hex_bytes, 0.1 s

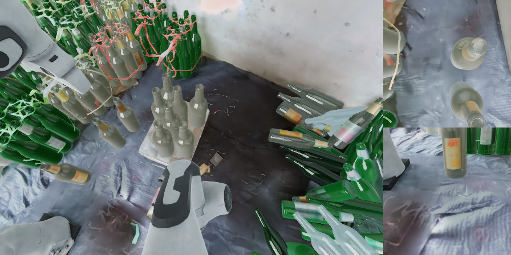R -120 693 50, -79 61 10, 17 6 98, 77. L -383 461 355, -1 100 0, 87 0 -49, 51. Camera 866, 0 91 41, 100 0 0

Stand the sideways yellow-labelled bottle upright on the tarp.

72C8386EF801757828000800800800800800800553
